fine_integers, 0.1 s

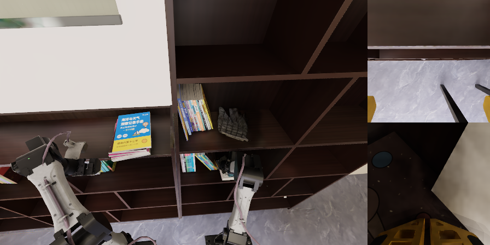R 451 -276 51, 64 29 -71, -63 -33 -70, 3. L 271 385 411, 43 -1 -90, 0 -100 2, 94. Camera -65 -19 993, 70 -4 -71, -7 -100 -1
45125,-27634,5056,-20785,12766,-5529,336,27105,38546,41099,30460,118,6957,9400

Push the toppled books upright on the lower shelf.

44458,-23727,4868,-20903,11913,-4759,292,27109,38545,41108,30460,116,6964,9400
